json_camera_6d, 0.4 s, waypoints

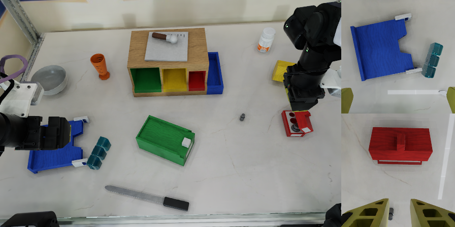R 313 -27 604, 14 54 83, -2 84 -54, 19. L -281 45 509, 1 14 99, 100 0 -1, 93. Camera 619, -5 -54 -84
{"right": {"position": [0.313, -0.027, 0.604], "rotation": [0.990, -0.059, -0.124, -0.018, 0.839, -0.544], "gripper": 0.019}, "left": {"position": [-0.281, 0.045, 0.509], "rotation": [-0.002, -0.990, 0.144, 1.000, -0.003, -0.007], "gripper": 0.093}}

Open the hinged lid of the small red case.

{"right": {"position": [0.329, -0.011, 0.629], "rotation": [0.963, -0.108, -0.246, -0.047, 0.835, -0.548], "gripper": 0.018}, "left": {"position": [-0.281, 0.045, 0.509], "rotation": [-0.002, -0.990, 0.144, 1.000, -0.003, -0.007], "gripper": 0.093}}
